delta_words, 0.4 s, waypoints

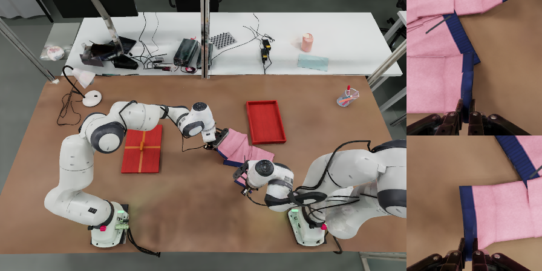R 240 1178 272, -1 100 0, 70 0 72, 12. L 68 1180 510, 25 95 -20, -62 -1 -79, 12. Camera 1271, 0 89 45, 100 0 0

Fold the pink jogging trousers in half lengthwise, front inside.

R right 14 up 138 near 20 tipaway 0 close 12 L left 14 up 136 near 38 ccw 5 close 12
